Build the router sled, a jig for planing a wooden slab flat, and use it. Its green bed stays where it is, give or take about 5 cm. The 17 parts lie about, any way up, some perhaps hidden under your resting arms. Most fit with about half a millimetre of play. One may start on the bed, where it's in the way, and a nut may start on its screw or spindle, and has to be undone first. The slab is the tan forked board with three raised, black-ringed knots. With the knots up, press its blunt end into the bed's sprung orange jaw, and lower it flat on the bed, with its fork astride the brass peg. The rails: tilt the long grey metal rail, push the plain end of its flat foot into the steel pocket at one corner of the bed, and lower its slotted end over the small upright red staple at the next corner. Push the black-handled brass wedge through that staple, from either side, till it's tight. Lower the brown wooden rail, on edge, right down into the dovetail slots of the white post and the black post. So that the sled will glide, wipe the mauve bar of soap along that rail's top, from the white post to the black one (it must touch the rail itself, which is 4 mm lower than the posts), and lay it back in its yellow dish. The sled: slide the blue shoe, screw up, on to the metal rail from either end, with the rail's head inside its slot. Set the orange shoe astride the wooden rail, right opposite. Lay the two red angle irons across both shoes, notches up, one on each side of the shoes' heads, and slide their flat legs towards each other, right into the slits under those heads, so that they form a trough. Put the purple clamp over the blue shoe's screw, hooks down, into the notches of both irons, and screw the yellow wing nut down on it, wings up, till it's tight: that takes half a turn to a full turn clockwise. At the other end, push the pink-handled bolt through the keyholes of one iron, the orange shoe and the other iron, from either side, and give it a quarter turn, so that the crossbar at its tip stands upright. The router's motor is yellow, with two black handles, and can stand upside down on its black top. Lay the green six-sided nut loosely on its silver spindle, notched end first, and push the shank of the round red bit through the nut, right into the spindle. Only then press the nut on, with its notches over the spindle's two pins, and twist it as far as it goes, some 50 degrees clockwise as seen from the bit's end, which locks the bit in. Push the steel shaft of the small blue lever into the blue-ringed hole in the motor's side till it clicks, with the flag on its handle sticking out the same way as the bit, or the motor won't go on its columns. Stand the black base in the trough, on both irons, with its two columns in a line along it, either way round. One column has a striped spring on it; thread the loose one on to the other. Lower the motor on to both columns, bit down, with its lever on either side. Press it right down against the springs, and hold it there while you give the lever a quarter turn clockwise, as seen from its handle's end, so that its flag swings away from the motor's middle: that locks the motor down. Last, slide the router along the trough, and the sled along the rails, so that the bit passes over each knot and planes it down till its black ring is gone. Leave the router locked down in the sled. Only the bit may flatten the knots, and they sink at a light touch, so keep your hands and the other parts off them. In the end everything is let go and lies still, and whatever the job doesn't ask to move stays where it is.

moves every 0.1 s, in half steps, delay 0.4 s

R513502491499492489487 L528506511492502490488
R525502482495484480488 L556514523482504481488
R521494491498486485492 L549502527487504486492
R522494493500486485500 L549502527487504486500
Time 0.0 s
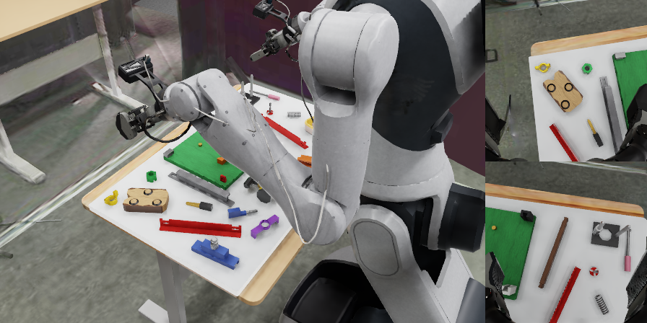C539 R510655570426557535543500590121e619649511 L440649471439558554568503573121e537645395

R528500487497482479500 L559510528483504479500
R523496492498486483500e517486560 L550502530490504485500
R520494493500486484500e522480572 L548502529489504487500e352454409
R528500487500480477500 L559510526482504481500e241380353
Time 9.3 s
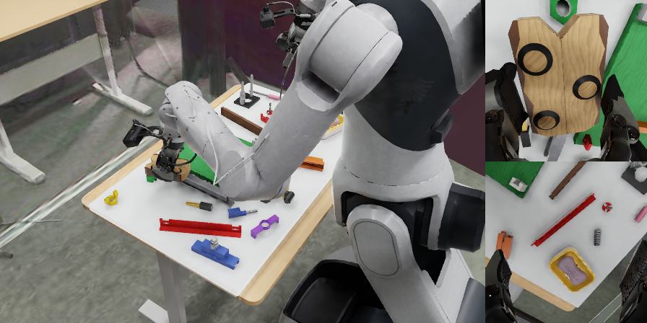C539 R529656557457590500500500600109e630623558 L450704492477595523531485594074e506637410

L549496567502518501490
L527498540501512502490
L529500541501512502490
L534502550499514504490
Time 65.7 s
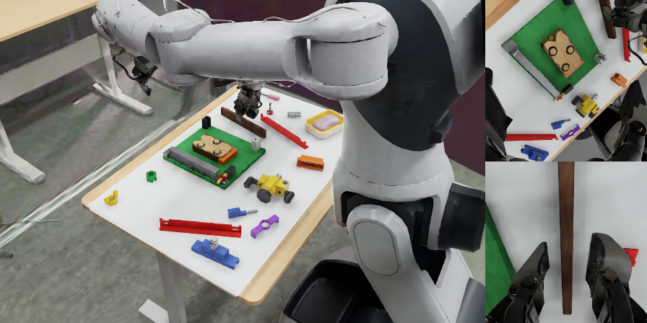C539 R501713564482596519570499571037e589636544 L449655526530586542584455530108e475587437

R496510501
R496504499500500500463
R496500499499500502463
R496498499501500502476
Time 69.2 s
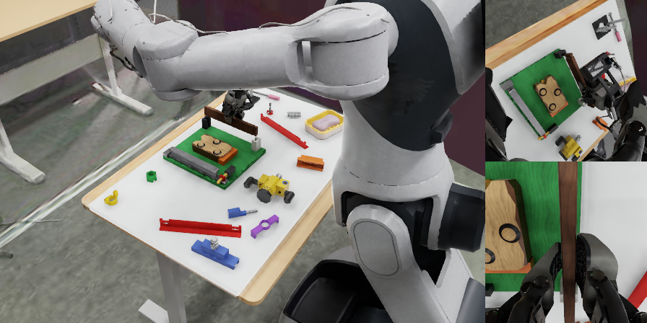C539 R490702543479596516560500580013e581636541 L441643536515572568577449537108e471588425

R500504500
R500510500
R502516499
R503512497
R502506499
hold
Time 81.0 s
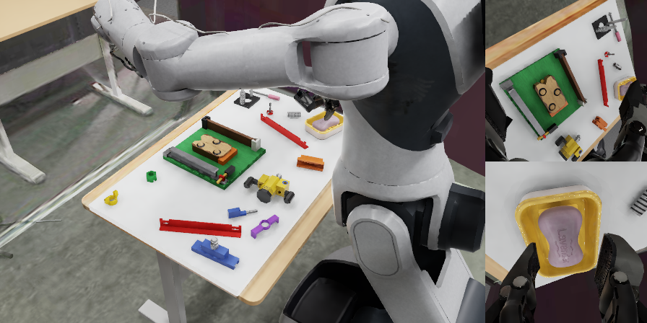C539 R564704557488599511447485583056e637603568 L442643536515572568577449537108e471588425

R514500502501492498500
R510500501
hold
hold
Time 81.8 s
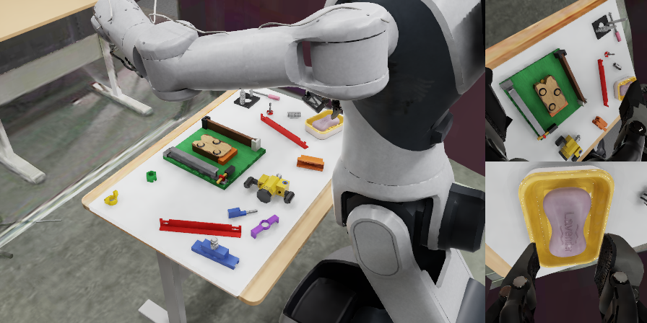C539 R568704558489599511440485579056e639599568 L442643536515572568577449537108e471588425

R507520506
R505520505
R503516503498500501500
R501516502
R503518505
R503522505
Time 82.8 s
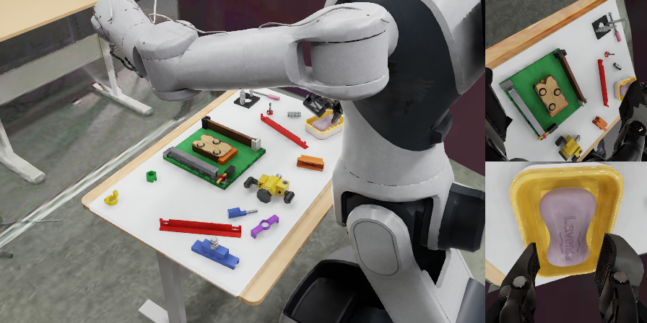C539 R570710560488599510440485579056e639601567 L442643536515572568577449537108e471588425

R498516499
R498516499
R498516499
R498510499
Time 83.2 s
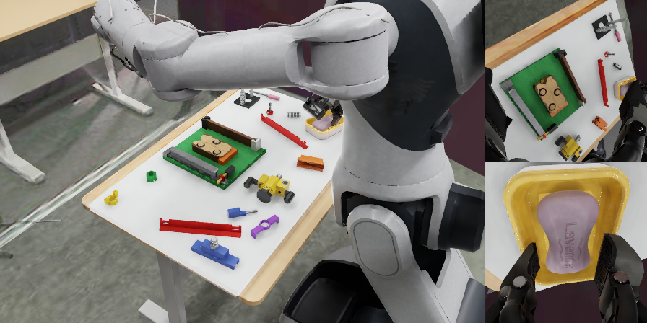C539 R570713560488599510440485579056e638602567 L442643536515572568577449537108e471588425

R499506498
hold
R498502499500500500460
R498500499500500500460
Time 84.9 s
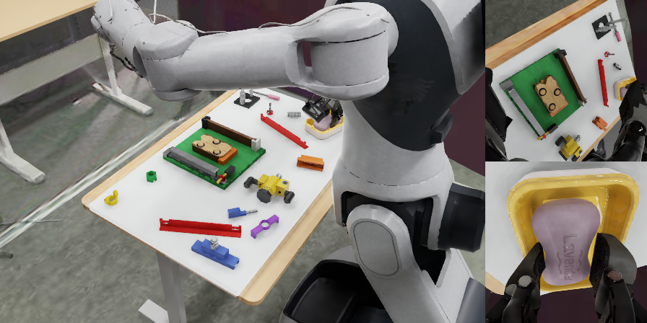C539 R570713559490599509440487579045e637604567 L442643536515572568577449537108e471588425

R447488482499494502490
R439492480500494500490
R421488471499492502490
R445490481501494502490
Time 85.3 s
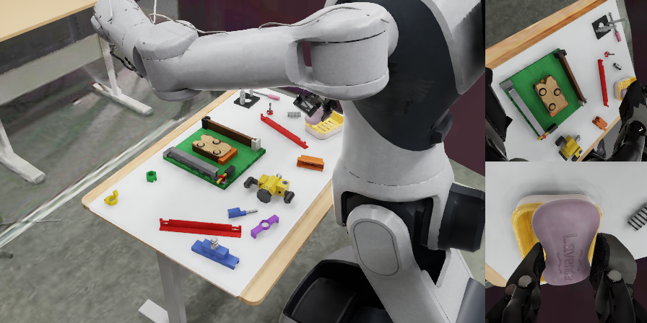C539 R560706556489599509437486576045e633606567 L442643536515572568577449537108e471588425

R443490481501494502490
R439492480502492501490
R423490469499490502490
R448492478499494502490
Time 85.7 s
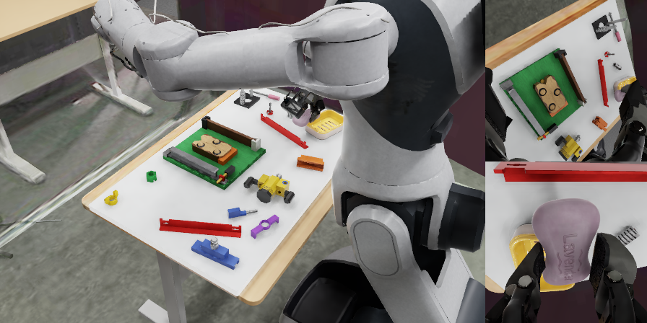C539 R550704552489599509433486573045e626613566 L442643536515572568577449537108e471588425

R447492480499494502490
R442492478500494500490
R425488470499492502490
R448492478499494502490
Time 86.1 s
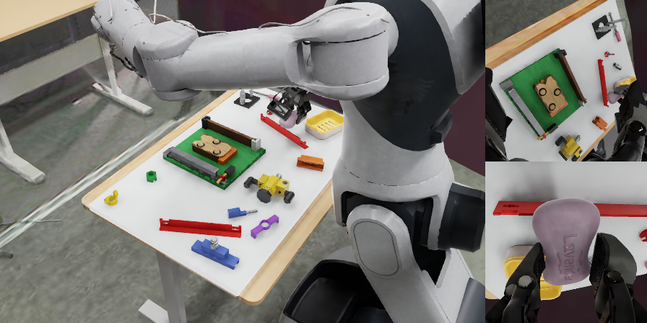C539 R538703547489599509430486570045e617619565 L442643536515572568577449537108e471588425

R449494480500494500490e447498498
R442496478502492499490e435496497
R428490477501490502490
R447492480499494502490
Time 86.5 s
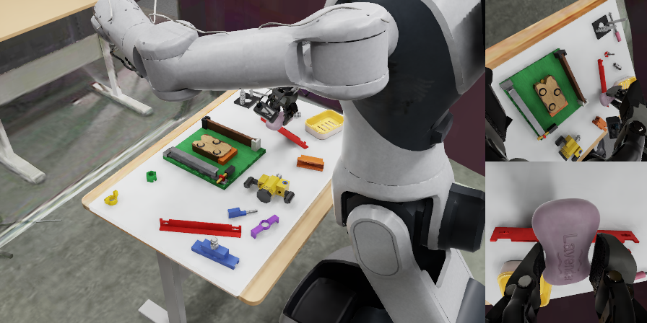C539 R527701543488599508427485567045e607623563 L442643536515572568577449537108e471588425

R458500485502496501490
R464506486502494501490e456490495
R464506486e457486499
R470502496
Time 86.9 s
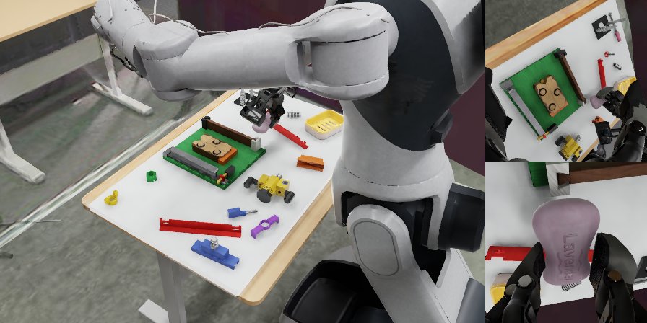C539 R517701538488599508424486563045e596623561 L442643536515572568577449537108e471588425

R474500495502498501490
R479502492
R483502493500496500490
R485502496e476482504
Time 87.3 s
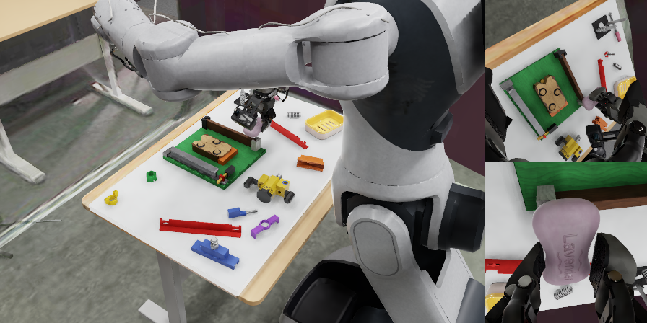C539 R510702535488599508422485561045e589623560 L442643536515572568577449537108e471588425

R484500498e476478506
R483498502
R487498501
R494500500
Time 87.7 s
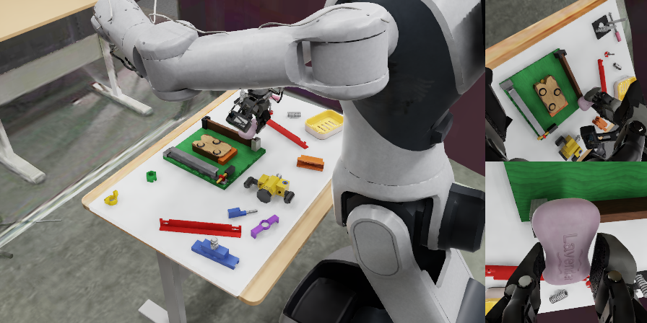C539 R507703533488599507421486560045e585623558 L442643536515572568577449537108e471588425

R495500503
R497500503
hold
hold
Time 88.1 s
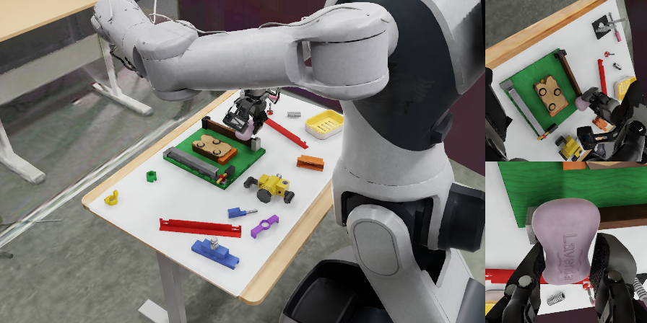C539 R505703533488599508421486559045e582620559 L442643536515572568577449537108e471588425

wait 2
R498504501502498501490
R499510502
R501510498502498501490
R502512499
R501514496501500502490e495492503
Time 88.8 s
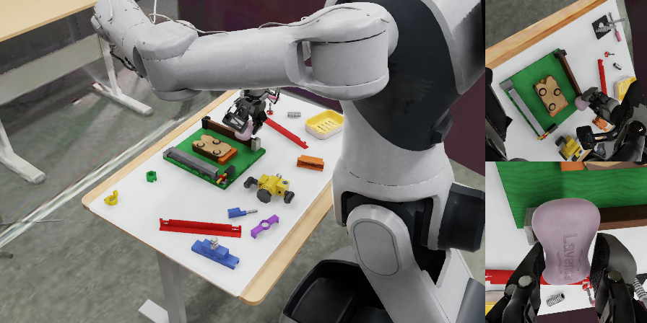C539 R504703533487599508421485559045e581621558 L442643536515572568577449537108e471588425

R502512499e493490504
R501506502
R499504504
R499506502
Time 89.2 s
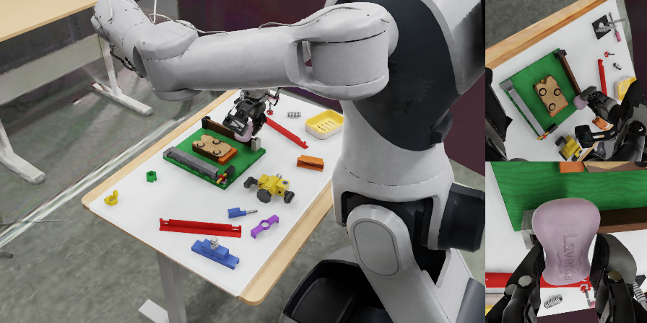C539 R504705533486599509420484558045e581621558 L442643536515572568577449537108e471588425

R500500500
hold
hold
hold
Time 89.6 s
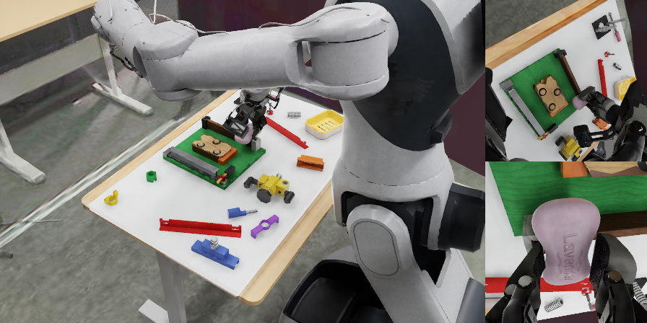C539 R504706533486599509420483558045e580620559 L442643536515572568577449537108e471588425

R490500508
R479502515
R472498520
R474498522
R473502524
R471506523
R473504524
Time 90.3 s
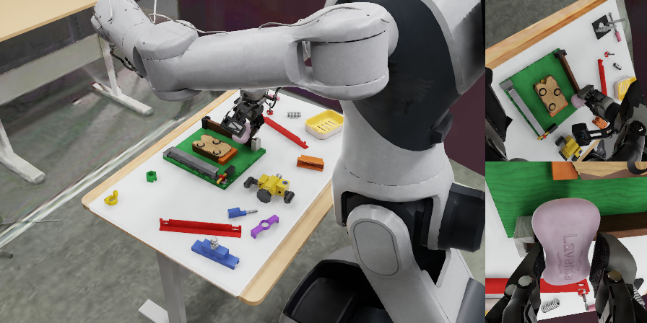C539 R502706534486599509420483558045e579619558 L442643536515572568577449537108e471588425

R475504524
R477502525
R477498525
R477498525
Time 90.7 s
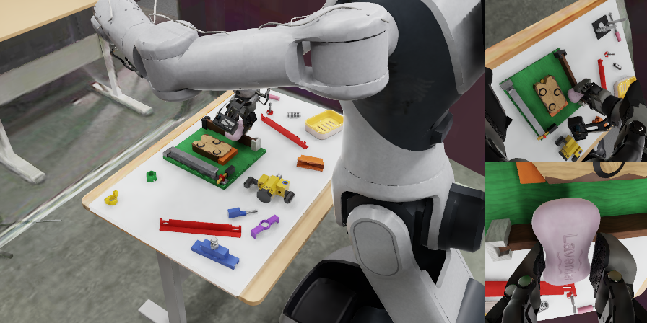C539 R496706538485599509420483558045e575618557 L442643536515572568577449537108e471588425

R475502524
R471504523
R473508524
R475504524
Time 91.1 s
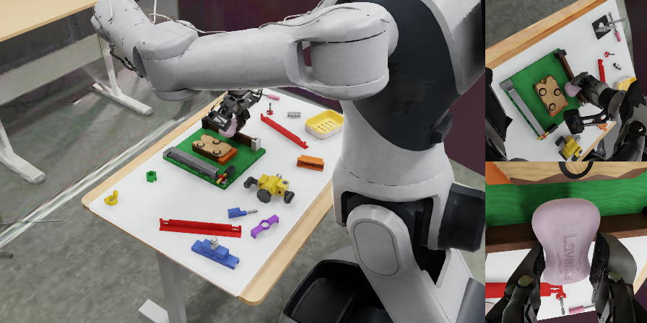C539 R491706542486599509420483558045e571617555 L442643536515572568577449537108e471588425

R479502525
R479498525
R477498525
R478498521
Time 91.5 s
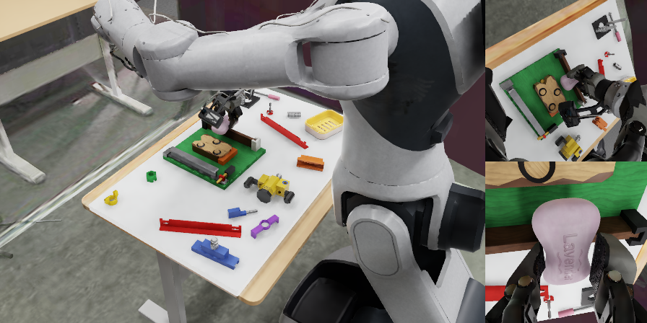C539 R485706545485599509420483558045e567616552 L442643536515572568577449537108e471588425

R479496515
R483500510
R488504505
R490508506
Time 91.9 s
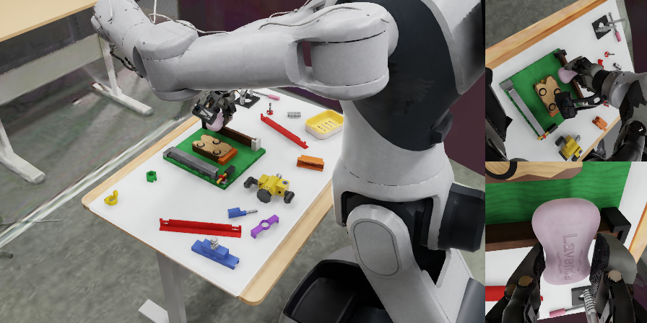C539 R481706550486599509421483558045e563615549 L442643536515572568577449537108e471588425

R490506508
R492504508
R496500509
R496500509
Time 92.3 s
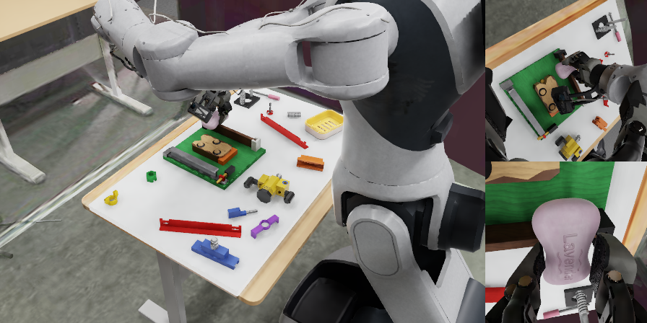C539 R478706552485599509421483558045e559614546 L442643536515572568577449537108e471588425

R498500508
hold
R502504501
R500506500
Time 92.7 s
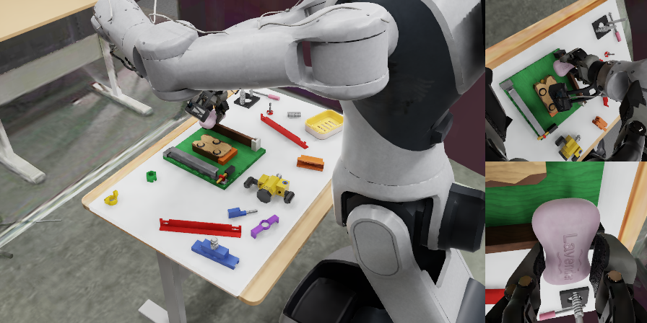C539 R476706553485599509421483558045e557613544 L442643536515572568577449537108e471588425

R500500500
hold
hold
hold
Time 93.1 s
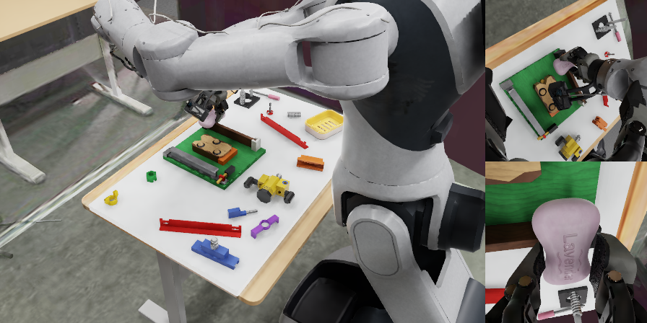C539 R475706554486599509421483558045e556613544 L442643536515572568577449537108e471588425

hold
hold
hold
hold
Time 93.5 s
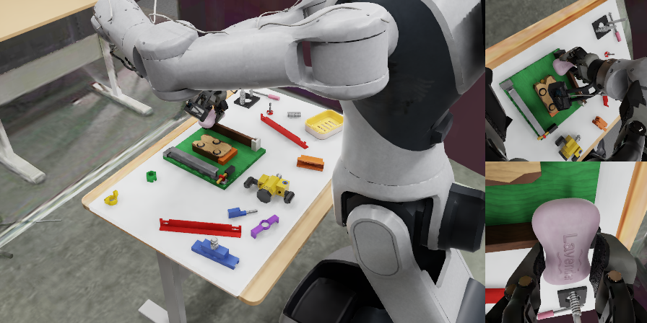C539 R475706553486599509420483558045e557612544 L442643536515572568577449537108e471588425

R506472500
R512442501
R533454507499504502490
R557482511499506502490
R578506510500506500490
R552506507
R550504505498504499490
R561502506498506499490
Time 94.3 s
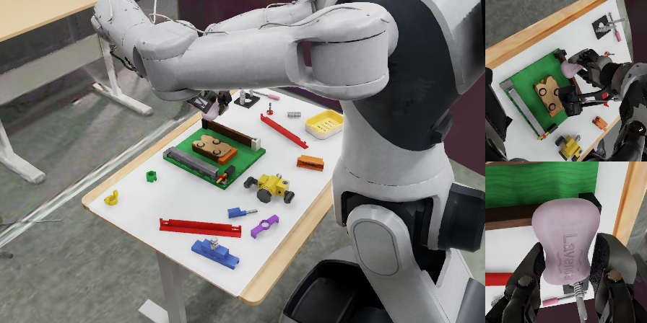C539 R480699553486599510422483560045e563612552 L442643536515572568577449537108e471588425

R574506509500506500490
R550504507
R550504505500504500490
R563504506
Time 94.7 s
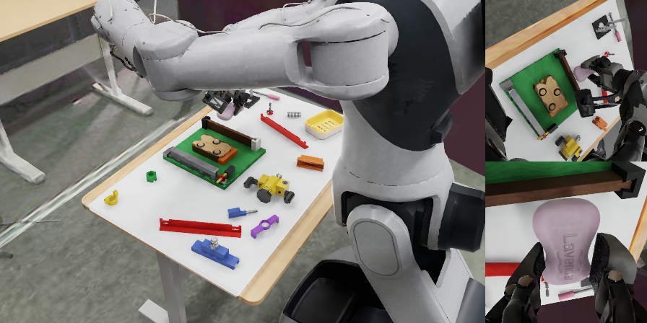C539 R492700554486599510424483562045e574613559 L442643536515572568577449537108e471588425

R578508510500506500490
R552504507
R552504505501504498490
R561504506500504500490
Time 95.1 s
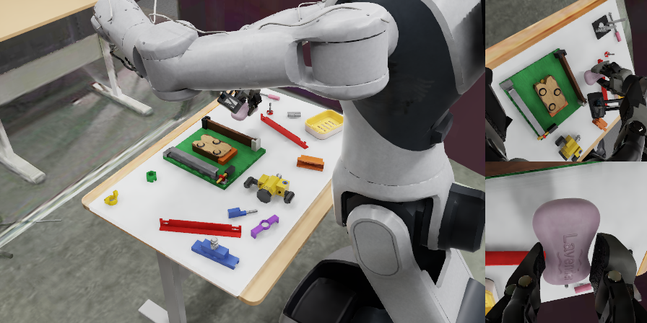C539 R503701555486599510426483565045e584614564 L442643536515572568577449537108e471588425

R578508508501506498490
R554506506
R552504505500504500490
R561504506499506502490
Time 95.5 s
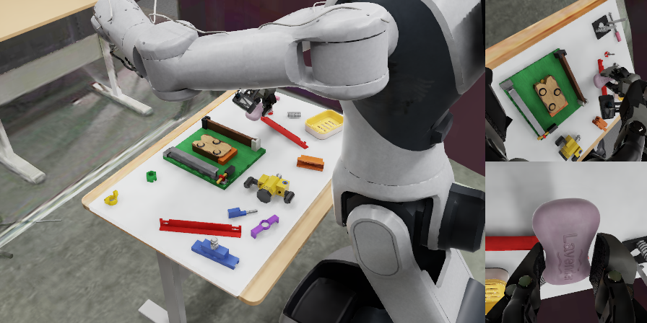C539 R515701556487599511428483567045e594613568 L442643536515572568577449537108e471588425

R578508508501506498490
R554506506
R552504505500504500490
R561504506499506502490
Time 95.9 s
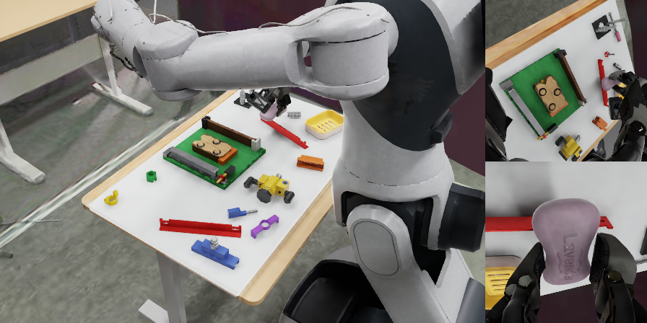C539 R526702557487598511431483570045e604611570 L442643536515572568577449537108e471588425

R580508509501506498490
R554506506
R553504504501504498490
R561504504500506500490
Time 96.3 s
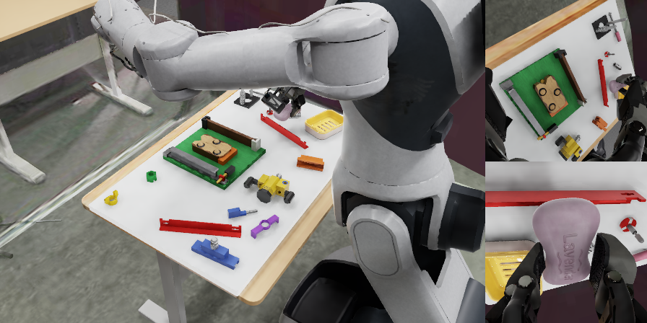C539 R538703558487598512433483572045e614609571 L442643536515572568577449537108e471588425

R575508505498506499490
R554506506
R544508505501504498490
R538510504
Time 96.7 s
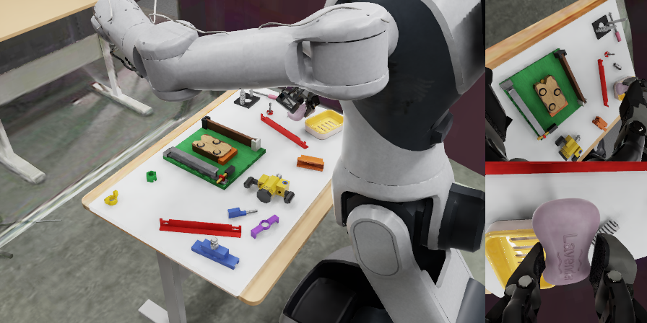C539 R550704559488598513436483575045e622605572 L442643536515572568577449537108e471588425

R539510502
R531508502500502500490
R524506502
R520506501
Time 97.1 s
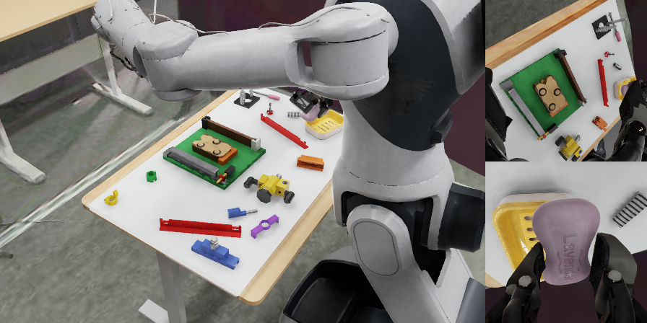C539 R560705560489599512438483577045e630600571 L442643536515572568577449537108e471588425

R516504502500502500490
R515504500
R515504500
R516506500
